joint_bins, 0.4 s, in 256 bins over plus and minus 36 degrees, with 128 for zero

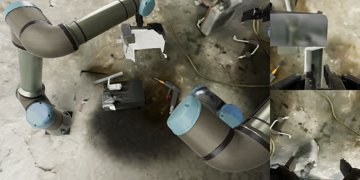R joints 45 -127 110 -95 -70 -40, 375 -501 432, 50 1 -87, -1 100 0, 88. L joints 40 -58 63 -89 -99 32, 513 -17 226, -18 -2 -98, 97 16 -18, 21. Camera -169 -2 976, 37 0 -93, 1 -100 0

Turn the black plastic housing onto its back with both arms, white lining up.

128 128 128 128 128 128 255 142 154 86 176 94 150 0
